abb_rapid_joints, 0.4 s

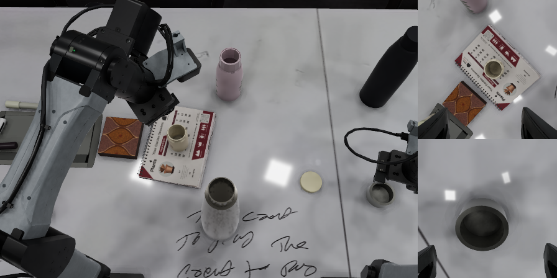R joints -18 83 55 -60 -1 -3, 229 -363 82, 3 1 -100, -28 -96 -1, 86. L joints -24 93 111 -84 3 31, 316 140 297, 35 -21 -91, -80 -58 -17, 58. Camera -47 33 900, 42 2 -91, 2 -100 -1
T_ROB_R: MoveAbsJ [-18.5,83.5,55.4,-60.3,-0.7,-2.5], vmax, fine, tool0;
T_ROB_R: g_MoveTo 85.8;
T_ROB_L: MoveAbsJ [-24.0,93.3,110.7,-83.6,2.7,31.4], vmax, fine, tool0;
T_ROB_L: g_MoveTo 58.1;

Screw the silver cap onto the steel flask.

T_ROB_R: MoveAbsJ [-17.5,83.6,55.0,-62.2,-0.1,-2.7], vmax, fine, tool0;
T_ROB_R: g_MoveTo 85.5;
T_ROB_L: g_MoveTo 58.3;
